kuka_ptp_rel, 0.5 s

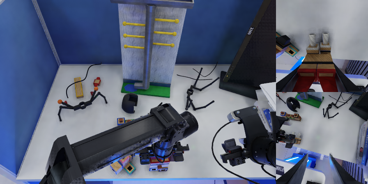R joints 2 46 58 -64 -6 -9, 218 -276 216, 56 14 -82, 23 -97 0, 53. L joints -61 135 123 -79 -2 -63, 232 -83 73, 0 1 -100, 5 -100 -1, 63. Camera -2 2 703, 65 -3 -76, -3 -100 1

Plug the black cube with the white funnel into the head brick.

R: GRIP(53.9)
L: PTP_REL {A1 0.08, A2 -0.02, A3 -1.11, A4 1.05, A5 -0.01, A6 0.08}
L: GRIP(21.7)
